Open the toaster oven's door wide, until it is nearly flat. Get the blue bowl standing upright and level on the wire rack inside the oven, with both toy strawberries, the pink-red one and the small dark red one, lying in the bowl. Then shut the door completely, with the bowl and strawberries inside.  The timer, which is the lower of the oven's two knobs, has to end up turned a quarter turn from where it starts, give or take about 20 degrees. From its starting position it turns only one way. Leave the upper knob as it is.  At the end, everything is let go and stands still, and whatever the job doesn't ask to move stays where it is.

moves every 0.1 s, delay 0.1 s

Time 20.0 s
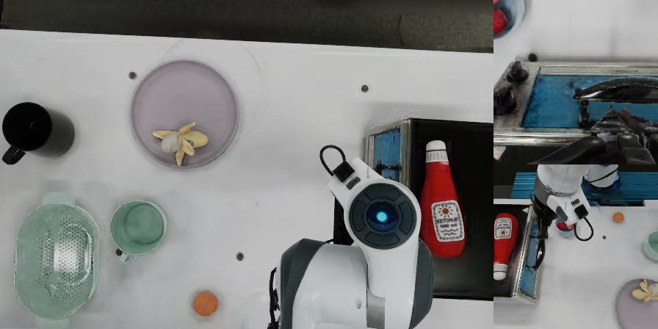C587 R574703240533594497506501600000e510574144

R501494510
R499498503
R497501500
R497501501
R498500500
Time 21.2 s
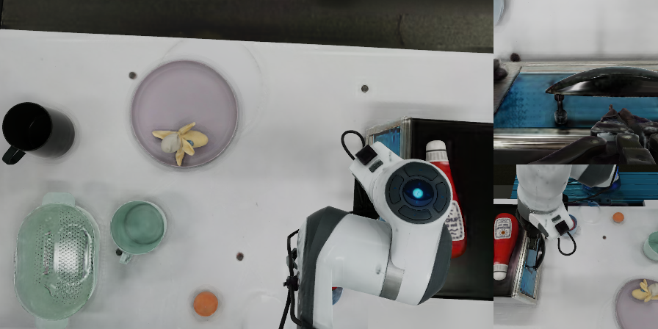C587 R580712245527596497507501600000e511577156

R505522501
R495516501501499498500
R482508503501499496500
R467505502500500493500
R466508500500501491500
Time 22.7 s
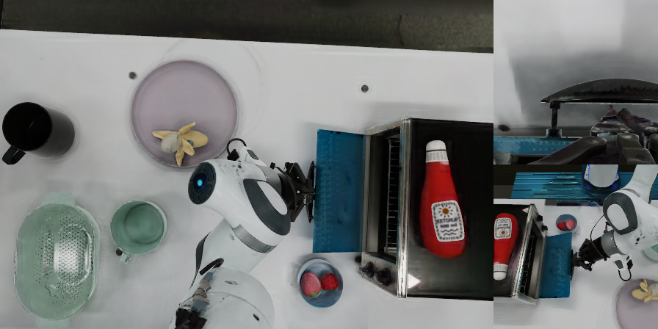C587 R548747247562579496507500600000e489592181

R497511502500500496500
R496506502500499496500e496507506
R490495502
R485487502
R490488501
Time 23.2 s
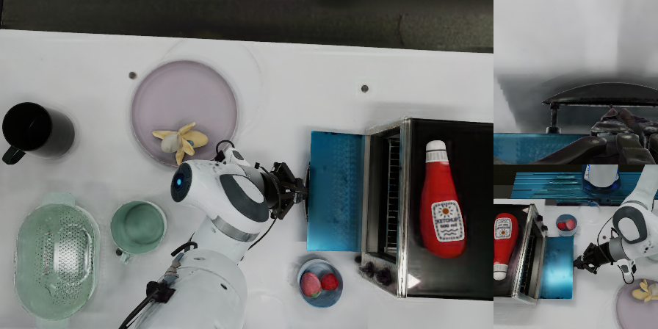C587 R544751248567574496506500600000e484598186

R496495498
R501503498
R500502500
hold
hold
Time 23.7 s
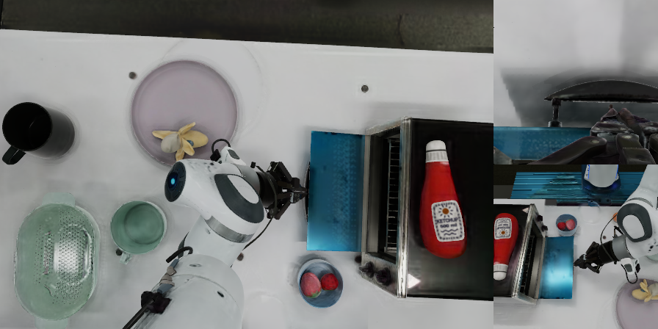C587 R543749247567574496506500600000e484596183

hold
R487487500
R475475500
R473470485500502497524
R482477469499503495524
R498493449500504493522
R507499440501505491513
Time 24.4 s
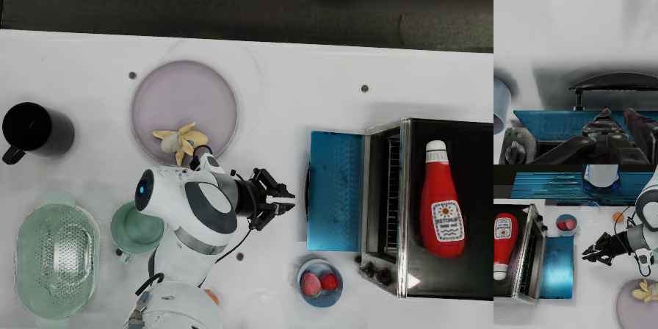C587 R534740240570571494509500600015e482590176

R513502433501505490500
R512502434500504490500
R512501435500504489500
R512501434501505489500
R510502436501505490500e492503500
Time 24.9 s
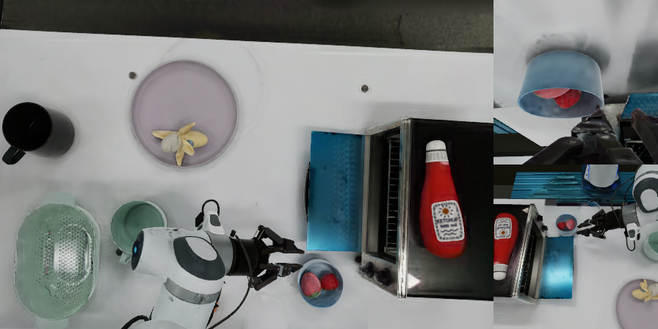C587 R539741205581557486518498598024e479588171

R510503439501504490500e491506503
R508502454500503493500
R505502468500502495500
R502501487
R501500495
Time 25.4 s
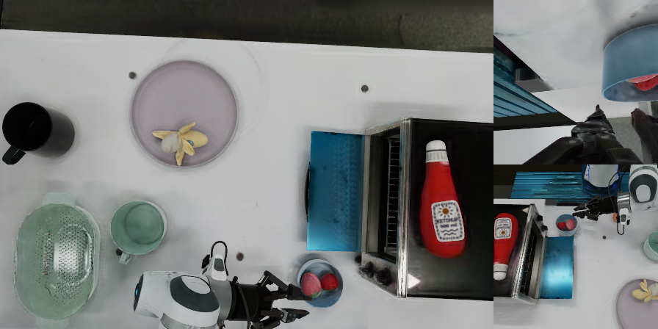C587 R543741181587546482523495597024e475590172

hold
hold
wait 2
R512508498
R523515496
R524521496
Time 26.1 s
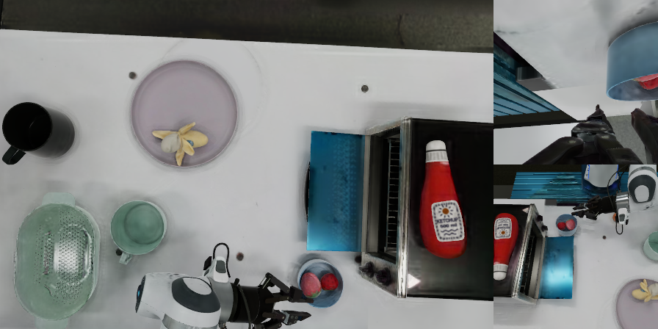C587 R545743180587545481523495597024e474591173

R515520499
R505516502
R504516501
R503510500500500500476
R501505502500500500476
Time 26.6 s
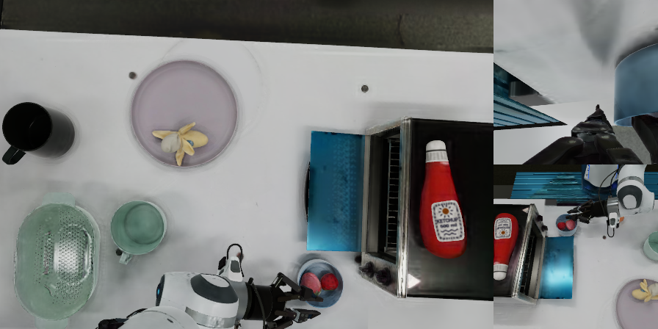C587 R551751179587545481524495597023e471599181

R500499501500500500478
R500497500500500500488
R499498500500500500494
R500498500500500500494
R500499500500500500494
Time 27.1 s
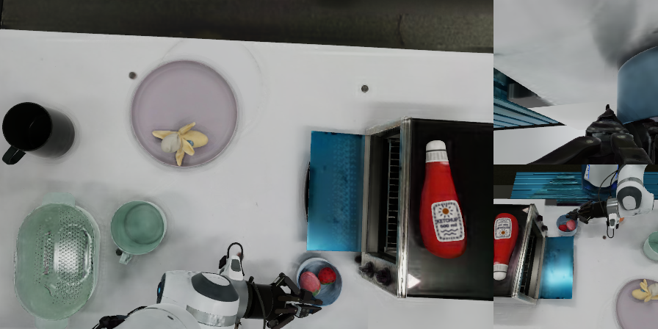C587 R551752179587545481524495597006e472599181

hold
R500484501
R501468502
R503451510
R505447517500498501494
R512461536500496500494
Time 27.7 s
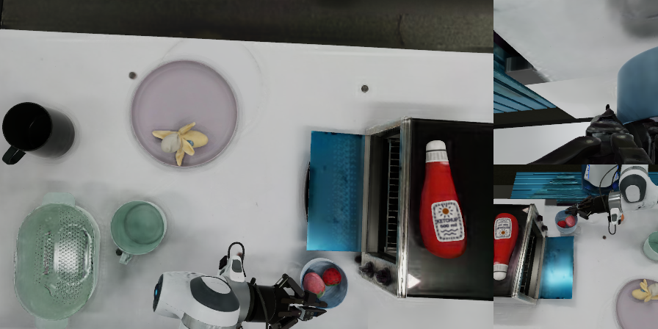C587 R552738182587545481524495597006e479589173

R516476547500495500494
R520491558500495499494
R519495561500495499494
R519498561500494500494
R519498560500494500494
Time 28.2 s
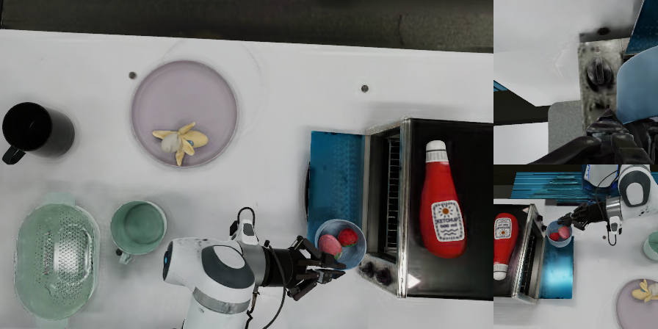C587 R561728208588545489515495599006e486584169

R519497559500495500494
R517497556499495500494
R512499543500496500494e504511517
R509500529e505508512
R504501512
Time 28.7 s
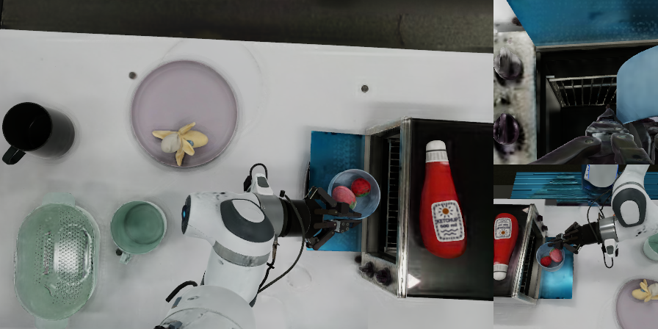C587 R569726234589546496507494600006e486590177

R501500505
R498501500
hold
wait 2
R515502500
R531504499
